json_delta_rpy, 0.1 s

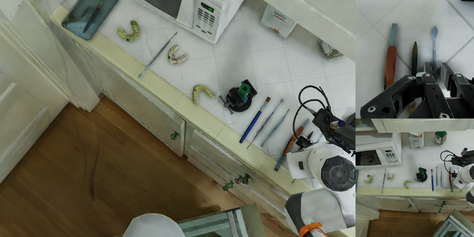R 193 -519 15, 26 -28 -93, -75 -66 0, 19. Camera 109 -94 1107, 23 -5 -97, -23 -97 0

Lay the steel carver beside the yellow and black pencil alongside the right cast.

{"arm": {"position": {"x": -0.7, "y": 0.6, "z": 2.6}, "rotation": {"roll": 0.1, "pitch": 0.1, "yaw": 0.1}, "grip": 0.19}}
